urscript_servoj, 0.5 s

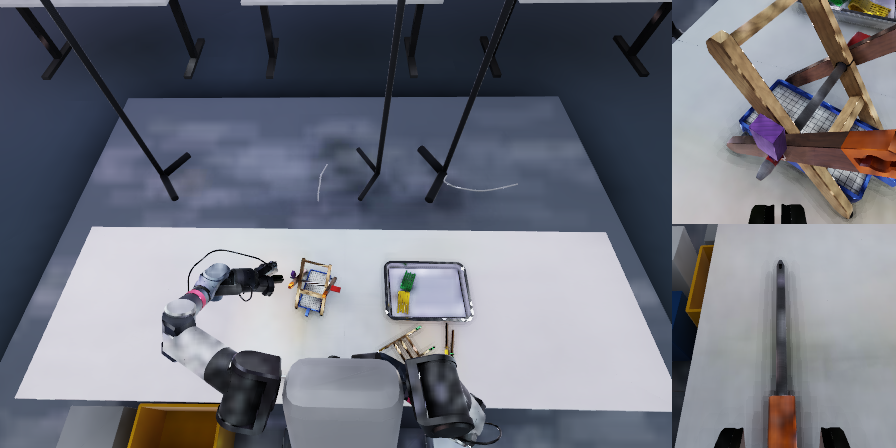R joints -9 -29 55 -116 -32 42 -129, 86 80 66, 3 76 -64, 100 -4 0, 35. L joints -61 75 -75 -71 -10 -45 26, 416 241 150, 28 -77 -57, -94 -34 -1, 0. Camera -103 4 1400, 53 2 -85, 2 -100 -1
servoj([-0.1607, -0.5060, 0.9556, -2.0332, -0.5602, 0.7315, -2.2462]) # right
rq_move(57) # right
servoj([-1.0705, 1.3069, -1.3084, -1.2348, -0.1739, -0.7868, 0.4462]) # left
rq_move(255) # left

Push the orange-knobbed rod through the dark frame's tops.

servoj([-0.1939, -0.4702, 0.9810, -1.9227, -0.5847, 0.6726, -2.2829]) # right
rq_move(54) # right
servoj([-1.0723, 1.3197, -1.3150, -1.2985, -0.1769, -0.7314, 0.4335]) # left
